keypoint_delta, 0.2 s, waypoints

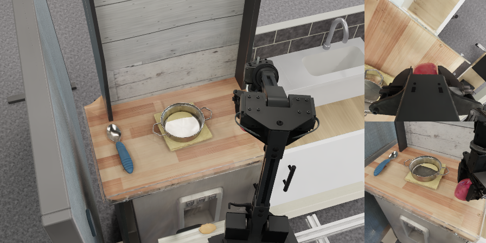R 151 825 617, 0 100 0, 81 0 -59, 39. Camera 897, 0 81 59, 100 0 0

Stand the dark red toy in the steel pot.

R475498502509500496492501509
